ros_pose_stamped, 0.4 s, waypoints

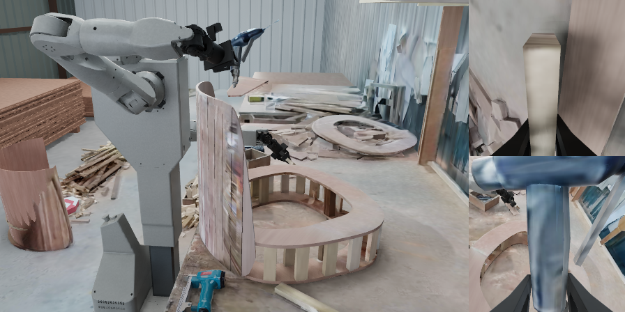R 401 -416 705, 45 80 -40, 88 -30 37, 31. L 612 439 65, 62 28 -73, -68 -28 -68, 20. Camera 560 -1745 881, -11 93 -34, 99 12 0
right_pose: {position: {x: 0.4008, y: -0.4155, z: 0.7045}, orientation: {x: -0.621, y: -0.563, z: -0.517, w: 0.174}}
right_gripper: {position: 0.0309}
left_pose: {position: {x: 0.6116, y: 0.4390, z: 0.0646}, orientation: {x: -0.774, y: 0.515, z: -0.196, w: 0.311}}
left_gripper: {position: 0.0197}

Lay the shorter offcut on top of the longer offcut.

right_pose: {position: {x: 0.4025, y: -0.4133, z: 0.7065}, orientation: {x: -0.623, y: -0.560, z: -0.520, w: 0.169}}
right_gripper: {position: 0.0000}
left_pose: {position: {x: 0.6088, y: 0.4287, z: 0.0546}, orientation: {x: -0.765, y: 0.522, z: -0.208, w: 0.316}}
left_gripper: {position: 0.0000}
